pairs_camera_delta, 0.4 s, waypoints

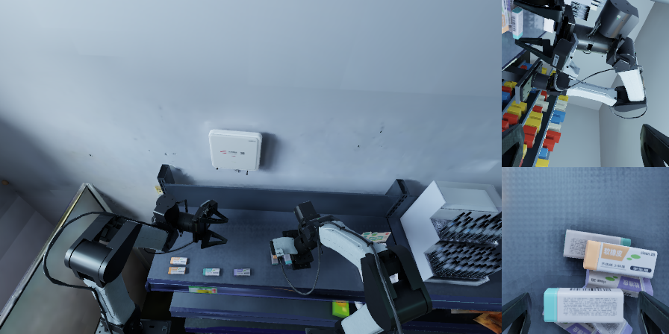R 128 307 874, -38 59 71, -21 -81 56, 81. L -86 198 784, 97 19 -13, 9 -84 -53, 88. Camera 887, 3 -67 -75

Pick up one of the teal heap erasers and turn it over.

R: rotation rx=-0.5 ry=+0.3 rz=-0.3 grip=-40 | L: position x=+0 y=-1 z=+0 rotation rx=-0.2 ry=-0.1 rz=+0.0 grip=-1
